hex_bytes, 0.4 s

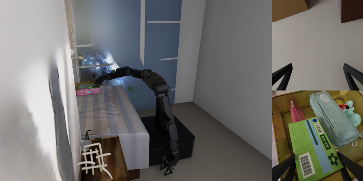R -501 705 1951, -75 66 4, 2 -3 100, 75. L 251 1288 1202, -71 58 -40, -25 32 91, 99. Base. Camera 796, 0 37 93, 100 0 0

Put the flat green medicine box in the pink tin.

7B680A8377FC7F37FF9DF80080080080080080001E800800800
